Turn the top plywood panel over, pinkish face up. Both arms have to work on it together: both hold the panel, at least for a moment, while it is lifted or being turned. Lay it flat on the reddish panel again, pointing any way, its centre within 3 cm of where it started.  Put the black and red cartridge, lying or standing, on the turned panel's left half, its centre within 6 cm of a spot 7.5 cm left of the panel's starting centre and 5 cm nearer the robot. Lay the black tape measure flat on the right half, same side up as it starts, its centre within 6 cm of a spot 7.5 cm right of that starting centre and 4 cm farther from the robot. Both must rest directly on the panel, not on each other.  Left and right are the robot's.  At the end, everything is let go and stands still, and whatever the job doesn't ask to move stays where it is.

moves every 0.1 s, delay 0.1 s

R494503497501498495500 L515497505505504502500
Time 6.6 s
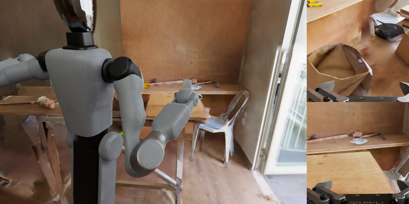C521 R547598529522527594597500477102e486603385 L354597593562559552566498425102e293564466

R488505494502496489500 L530494510510508503500
R481511491502494487490e481481480 L545491512513512504500e490489521
R479512490502493485490e480481481 L549491514515513505500e488485526
R478514489501493485487 L551493512514514505493
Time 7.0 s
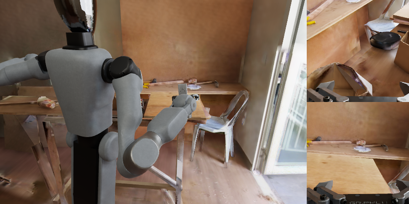C521 R542599527520519596597483484097e480599380 L366594598565553554556514418102e290563473

R479513489502494485492 L550492512514514505493
R480513490503494485490 L549490513515513505492
R480514489502494485493 L549490513515513504500
R480514489502494484490 L550491513515514504495
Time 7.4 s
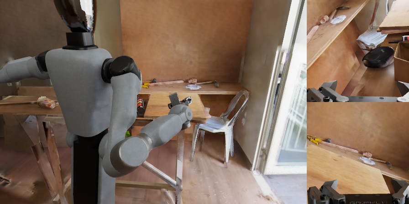C521 R533603523514511598591459492084e471594376 L387590604572547552537537415094e287561488

R480513490503493485493 L549491514515513505500
R481513491503494485490 L547493514515513505495
R482514492502494484493 L548494513515513505500
R482514494502494485490 L547498512514512505495
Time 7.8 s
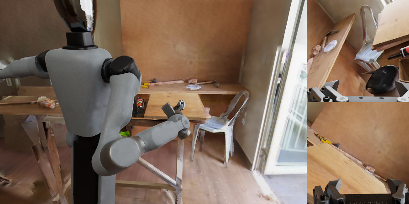C521 R524607519505504600578438499073e464593375 L408586610578541547517558421089e286557509

R483515495503494485493 L549500509514513505500
R482515498504494484490 L549503507514513505495
R483516499503494484493e498505504 L549505506515512505500
R483516501503494485490e517492493 L549509505515512505495
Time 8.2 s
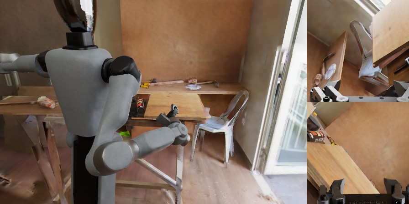C521 R516614517496500600560420503062e460595377 L429586614584537540498576435084e292549532

R480518501503493484492 L550511503514513505500
R478520500503492484489 L549511504514512505495
R478521499502492485493e534485491 L549510505515512505500
R479520500502493485490e522494497 L549511504515512506495
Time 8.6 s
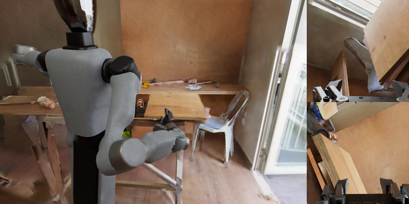C521 R509620518486497599538407502050e470591374 L451589614588535532481588456079e304541553

R480519500502493484493 L549511505514512506500
R481518501502493484490 L550510506514512505495
R483516502503494485493e517501502 L549509507515512505500
R485513502503495487492e528492498 L543508507513511504495
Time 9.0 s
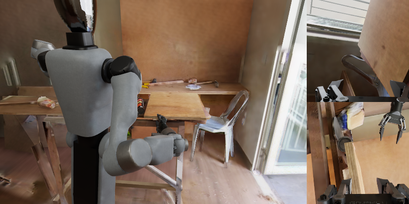C521 R500628518475498597514401502039e475592374 L473593615591536522468593481074e322536569

R484514500502494488494 L537506507512509503500
R490509499501497494500 L519504507506504502500
R499502501e509497499 L505501504
Re509496499 L499501504
